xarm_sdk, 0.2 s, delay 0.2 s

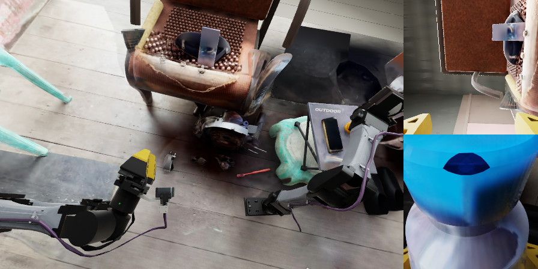R 323 -745 468, 24 -88 -41, -96 -28 5, 59. L 130 96 597, 91 -42 6, 6 -1 -100, 56. Camera 14 -3 1057, 36 -7 -93, -3 -100 7
right.set_servo_cartesian([322.9, -745.3, 468.0, 172.4, -65.7, -66.5])
right.set_gripper_position(538)
left.set_servo_cartesian([129.6, 96.2, 596.7, -86.5, 1.0, -114.6])
left.set_gripper_position(509)

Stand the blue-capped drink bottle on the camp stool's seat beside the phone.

right.set_servo_cartesian([329.4, -745.6, 471.1, 176.6, -66.4, -68.5])
right.set_gripper_position(166)
left.set_servo_cartesian([129.6, 96.1, 596.7, -86.4, 0.9, -114.6])
left.set_gripper_position(513)
